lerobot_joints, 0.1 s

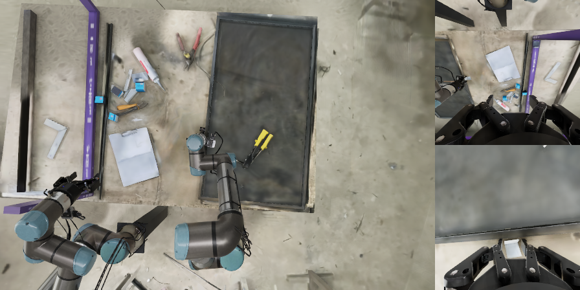R joints 97 -63 111 -147 -93 -73, 580 -88 21, 16 -3 -99, -97 18 -17, 49. L joints 71 -127 113 -102 -82 -16, 368 337 423, 47 0 -88, 1 100 1, 88. Camera 432 -188 1393, 8 0 -100, 5 -100 0
{"right_j1.pos": 96.9, "right_j2.pos": -63.2, "right_j3.pos": 110.5, "right_j4.pos": -146.8, "right_j5.pos": -92.8, "right_j6.pos": -72.5, "right_grip.pos": 56, "left_j1.pos": 71.5, "left_j2.pos": -127.0, "left_j3.pos": 112.5, "left_j4.pos": -102.2, "left_j5.pos": -81.9, "left_j6.pos": -15.6, "left_grip.pos": 100}

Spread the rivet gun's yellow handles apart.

{"right_j1.pos": 97.1, "right_j2.pos": -64.7, "right_j3.pos": 109.8, "right_j4.pos": -144.7, "right_j5.pos": -92.8, "right_j6.pos": -72.4, "right_grip.pos": 63, "left_j1.pos": 71.5, "left_j2.pos": -127.0, "left_j3.pos": 112.5, "left_j4.pos": -102.2, "left_j5.pos": -81.9, "left_j6.pos": -15.6, "left_grip.pos": 100}
